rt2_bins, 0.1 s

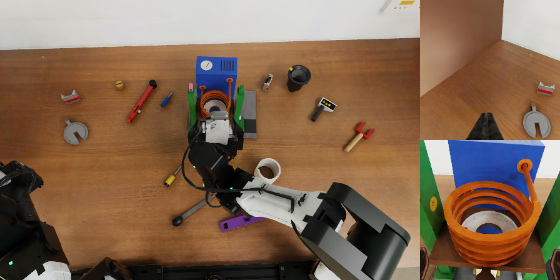R 378 1 142, 95 -3 -30, -2 -100 4, 90. L 241 450 259, 73 61 -30, 65 -76 0, 2. Camera 70 30 787, 37 -2 -93, -3 -100 1

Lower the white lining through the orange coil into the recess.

0 123 125 130 128 128 130 15 128 128 128 128 128 128 248
